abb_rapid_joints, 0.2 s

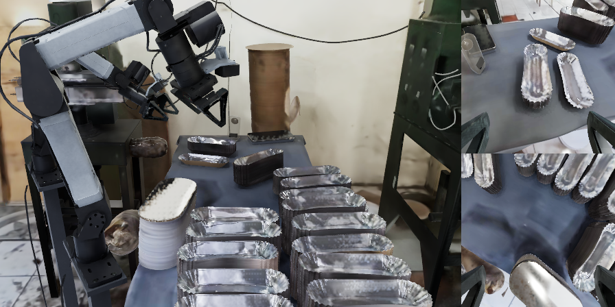R joints -14 78 98 -85 -7 -10, 273 -307 295, 45 2 -89, -2 -100 -3, 98. L joints 12 96 56 -5 52 38, 417 218 136, 59 -67 -44, -75 -66 2, 87. Camera -151 -1054 554, 50 78 -38, 84 -54 0
T_ROB_R: MoveAbsJ [-13.7,77.6,97.7,-84.6,-7.0,-10.4], vmax, fine, tool0;
T_ROB_R: g_MoveTo 98.2;
T_ROB_L: MoveAbsJ [12.5,96.1,55.8,-5.5,51.7,37.9], vmax, fine, tool0;
T_ROB_L: g_MoveTo 87.2;

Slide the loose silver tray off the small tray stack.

Stop;
